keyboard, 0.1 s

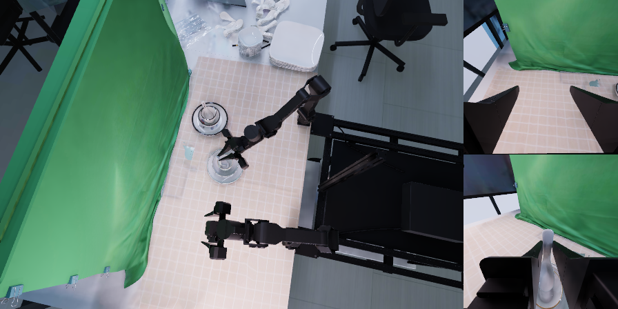R -47 1130 333, -85 30 -44, -46 0 89, 13. L -91 1012 35, -77 64 7, 10 1 100, 85. Camera 1322, 0 96 29, 100 0 0

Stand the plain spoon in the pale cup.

R> d1 f4 x13
